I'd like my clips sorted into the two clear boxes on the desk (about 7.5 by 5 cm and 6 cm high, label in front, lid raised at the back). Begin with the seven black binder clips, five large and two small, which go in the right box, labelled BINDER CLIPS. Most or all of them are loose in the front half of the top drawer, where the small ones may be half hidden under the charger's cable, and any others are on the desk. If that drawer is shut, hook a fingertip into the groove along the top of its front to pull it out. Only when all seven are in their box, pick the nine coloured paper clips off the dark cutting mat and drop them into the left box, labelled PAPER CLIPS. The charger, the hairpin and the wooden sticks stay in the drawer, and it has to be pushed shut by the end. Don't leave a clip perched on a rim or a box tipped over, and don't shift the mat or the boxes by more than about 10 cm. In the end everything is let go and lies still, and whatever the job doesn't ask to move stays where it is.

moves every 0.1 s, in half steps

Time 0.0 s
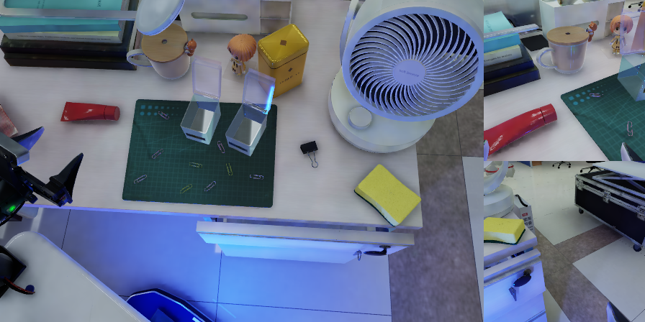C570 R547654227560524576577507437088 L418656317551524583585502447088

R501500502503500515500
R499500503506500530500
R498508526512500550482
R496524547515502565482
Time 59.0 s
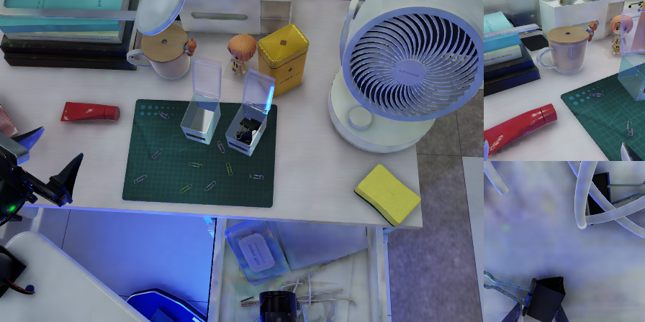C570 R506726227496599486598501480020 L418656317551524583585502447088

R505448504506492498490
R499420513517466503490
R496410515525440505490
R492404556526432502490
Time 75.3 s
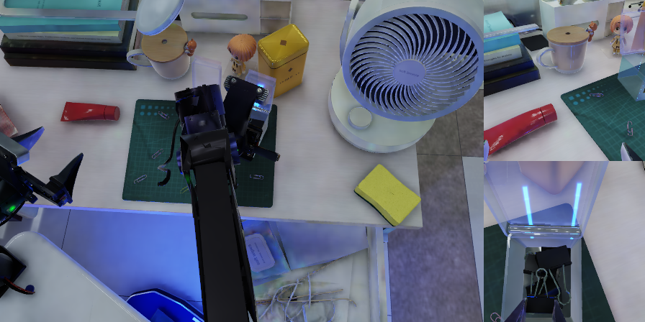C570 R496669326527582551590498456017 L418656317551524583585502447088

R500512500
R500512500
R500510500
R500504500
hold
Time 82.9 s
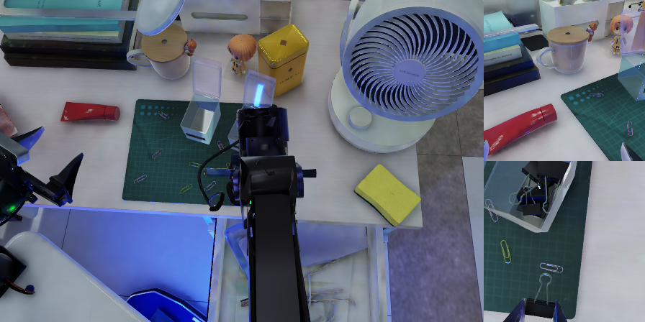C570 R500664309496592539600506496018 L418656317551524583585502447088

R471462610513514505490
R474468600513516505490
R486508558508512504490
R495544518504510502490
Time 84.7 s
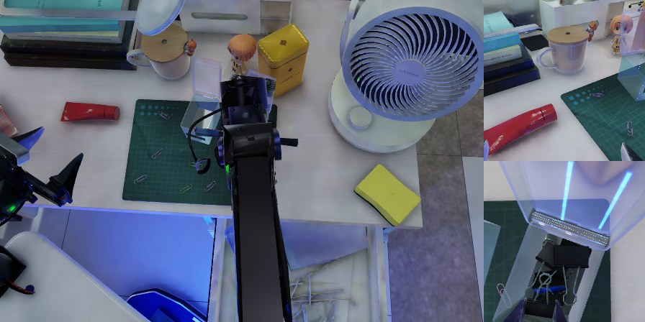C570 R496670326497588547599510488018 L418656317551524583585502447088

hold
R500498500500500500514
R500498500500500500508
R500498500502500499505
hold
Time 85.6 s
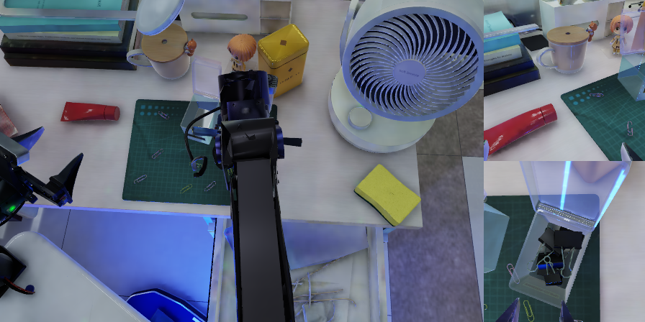C570 R497662318498590543599509488026 L418656317551524583585502447088

R537510363483496497493
R541508365492496498493
R539510366494496499491
R538512368494496499494
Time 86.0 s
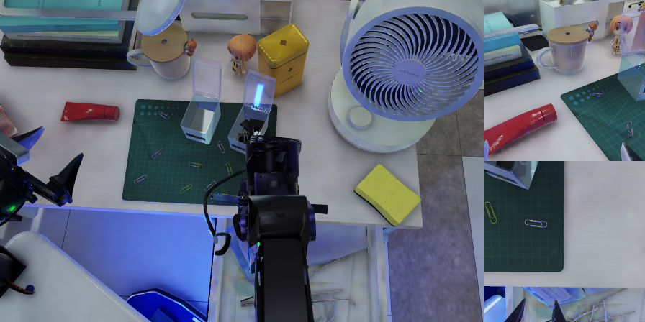C570 R506663290499593536599506488015 L418656317551524583585502447088

R539514366493496500492
R540516364493496500495
R542520362493496500500
R541524365490494500500
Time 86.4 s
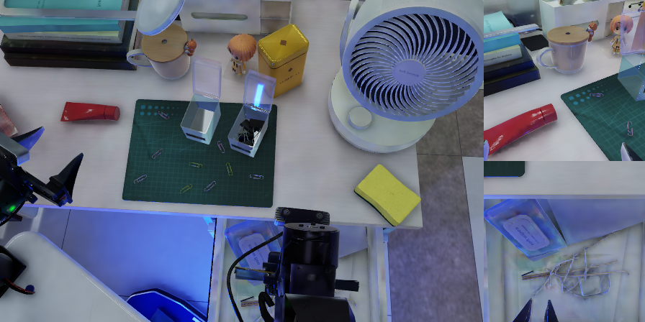C570 R513664266500595532599505487008 L418656317551524583585502447088

R544528366490494500500
R545532360488494501500
R547538359486494500492
R547540364486492500492
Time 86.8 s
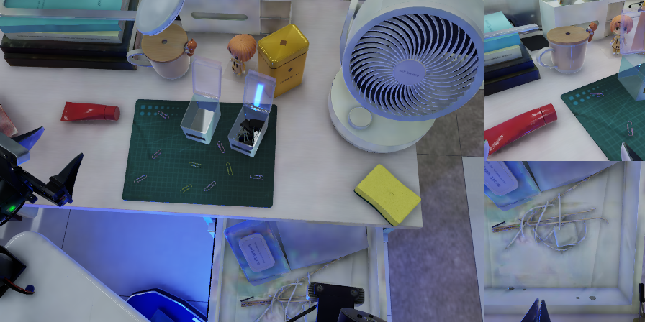C570 R525670236501596527599502487000 L418656317551524583585502447088

R547544364487490502500
R547546364487490502500
R546546365485488503500
R545546367488486503500
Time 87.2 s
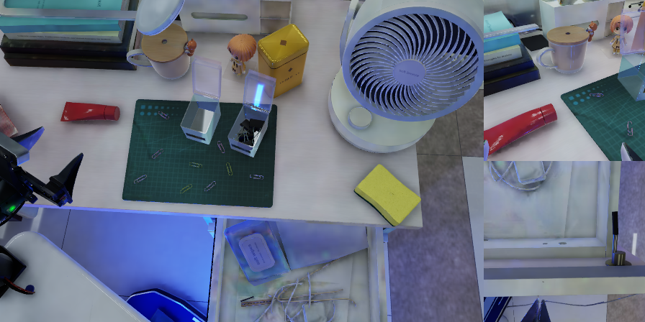C570 R537677210503598519599500485000 L418656317551524583585502447088

R529564405489486502500
R513584440491484504500
R507594478501488502500
R504594499511494498500
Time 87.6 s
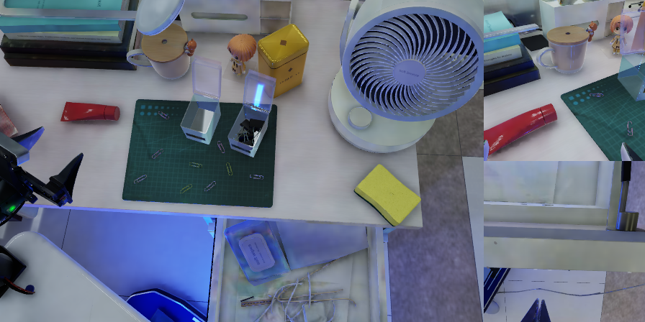C570 R540693199500599515600501491000 L418656317551524583585502447088

R502568521519496496500
R503542532527496496500
R501520526519498499500
R493508512509498503500
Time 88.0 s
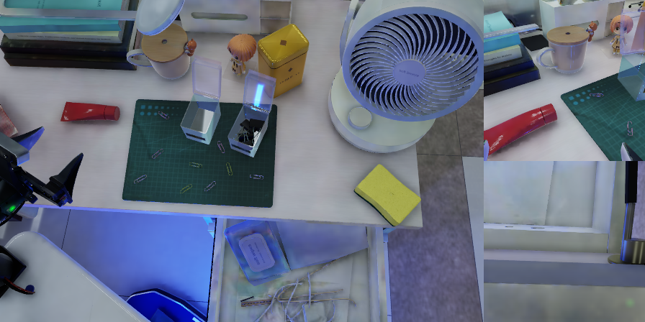C570 R542700202504597526600498491000 L418656317551524583585502447088

R491504504503498505500
R487504502502498506500
R487504502502498506500
R487504502502498506500
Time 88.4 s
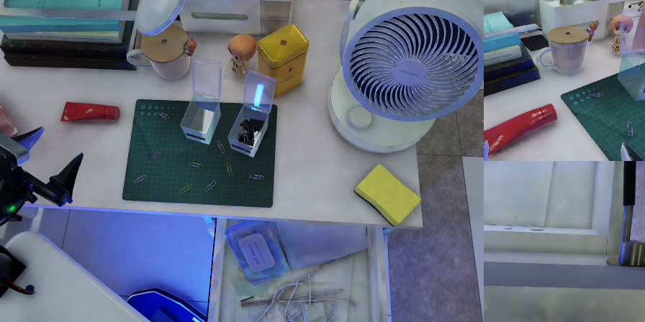C570 R542700203503596526600499492000 L418656317551524583585502447088

R487504502
R490504500
R494502499
hold
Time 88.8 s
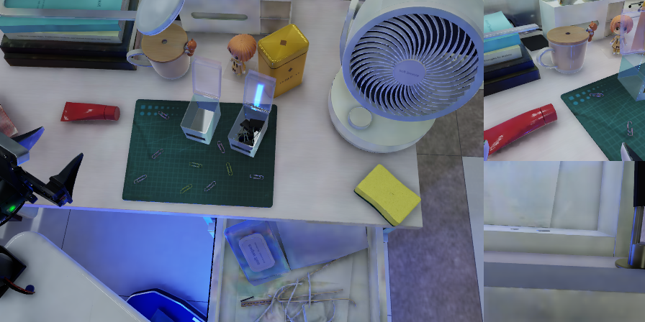C570 R540700203501596527600501492000 L418656317551524583585502447088

hold
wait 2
R500500517507500500500
R502500535513502498500
R506500547518502498500
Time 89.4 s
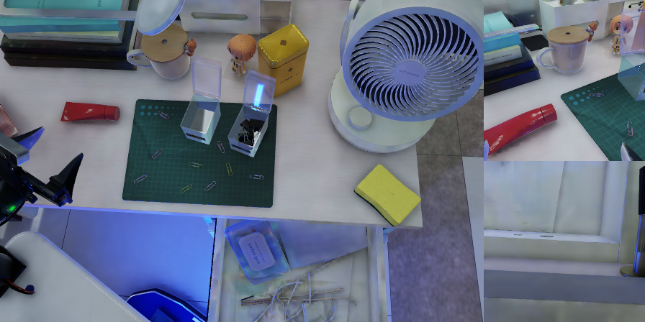C570 R540701204501596528600501493000 L418656317551524583585502447088

R509496559523502499500
R510494575529502497500
R513492586531502496500
R515492604537502497500
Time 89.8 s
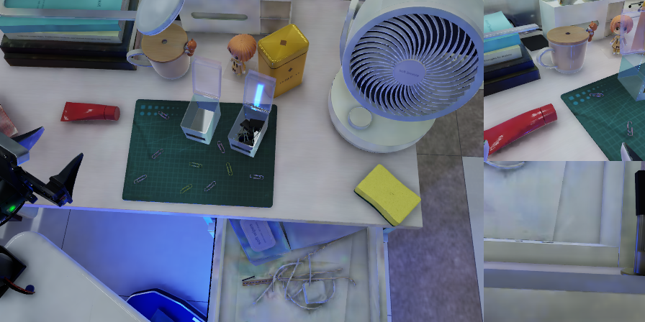C570 R541702217502592540600501492000 L418656317551524583585502447088

R516492615539502497500
R518488626543502495500
R522484631544502494500
R522482631544502494500
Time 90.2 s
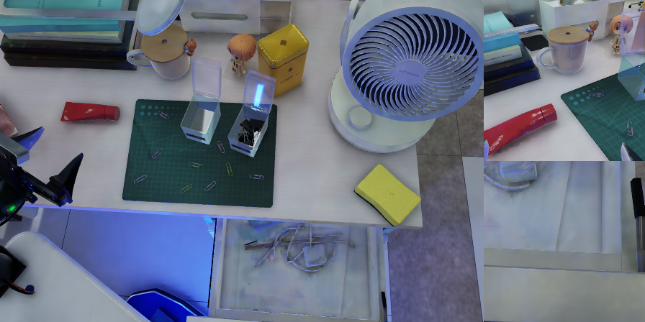C570 R542703237502582558600503493000 L418656317551524583585502447088

R522482628542502493500
R523480625542504493500
R521480623542504493500
R523480618542504493500
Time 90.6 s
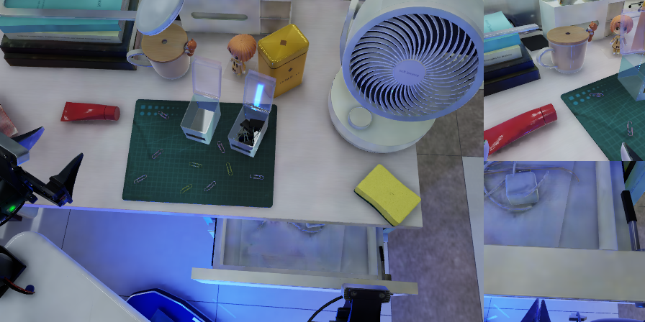C570 R544703258503568574600503493000 L418656317551524583585502447088

R522480613539504493500
R519480596533504492500
R518480580527504494500
R515482558519504496500
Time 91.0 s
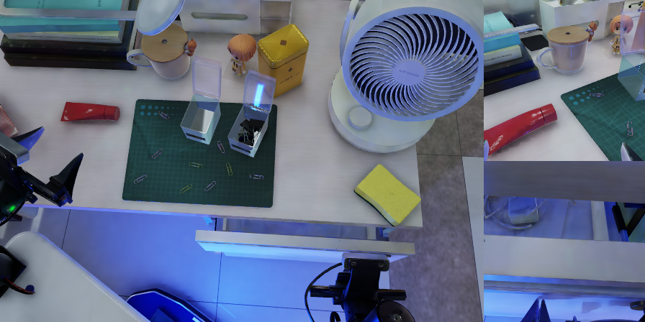C570 R545703274504554584600502494000 L417656317551524583585502447088

R512486543512506497500
R510488536509506496500
R512490535508504497500
R512488535508502497500
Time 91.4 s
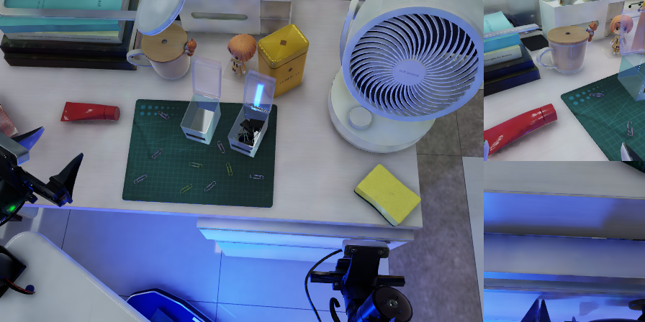C570 R546703280504552586600502493000 L417656317551524583585502447088

R511488534505504497500
R510488532505504497500
R509490530503504498500
R507490522
